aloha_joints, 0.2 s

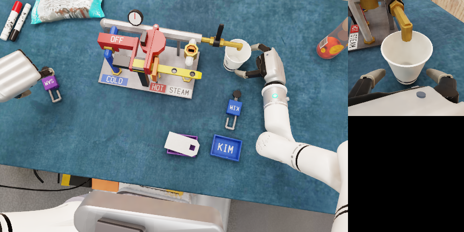R joints 40 -105 9 -56 -48 56 26, 487 -204 52, 27 82 -50, 95 -31 0, 69, tips -3 55 127, -2 142 134, -9 86 77, -27 85 72, -46 91 69. L joints -23 -57 8 -91 108 71 23, 300 335 141, 24 3 -97, 71 -69 15, 66, tips -2 54 136, -1 139 144, 10 86 85, 28 87 81, 46 93 78. Camera 127 -52 755, 22 4 -97, 15 -99 -1
[-0.407, -0.993, 0.147, -1.589, 1.891, 1.242, 0.404, 0.70, -0.002, 0.054, 0.136, -0.001, 0.139, 0.144, 0.010, 0.086, 0.085, 0.028, 0.087, 0.081, 0.046, 0.093, 0.078, 0.696, -1.825, 0.164, -0.982, -0.835, 0.980, 0.460, 0.73, -0.003, 0.055, 0.127, -0.002, 0.142, 0.134, -0.009, 0.086, 0.077, -0.027, 0.085, 0.072, -0.046, 0.091, 0.069]

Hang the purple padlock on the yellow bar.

[-0.408, -1.143, 0.146, -1.401, 1.920, 1.213, 0.513, 0.67, -0.002, 0.054, 0.136, -0.001, 0.139, 0.144, 0.010, 0.086, 0.085, 0.028, 0.087, 0.081, 0.046, 0.093, 0.078, 0.662, -1.641, 0.098, -1.143, -0.916, 0.976, 0.449, 0.80, -0.003, 0.055, 0.127, -0.002, 0.142, 0.134, -0.009, 0.086, 0.077, -0.027, 0.085, 0.072, -0.046, 0.091, 0.069]
